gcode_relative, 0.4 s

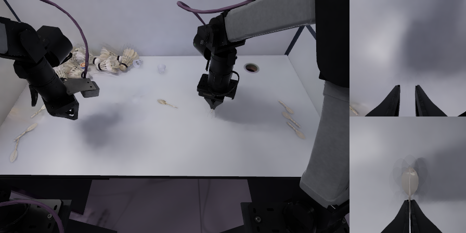R 313 -162 31, -6 -2 -100, -33 -94 4, 1. L 261 254 54, 1 -1 -100, -80 -59 0, 17. Camera -51 -51 495, 57 2 -82, 1 -100 -1

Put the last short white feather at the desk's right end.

T1 G91 G1 X-26.5 Y-45.8 Z0.0 A0.4 B0.1 C8.6 S0.0
T2 G91 G1 X13.8 Y-42.6 Z-0.1 A-0.1 B0.1 C-9.6 S18.3
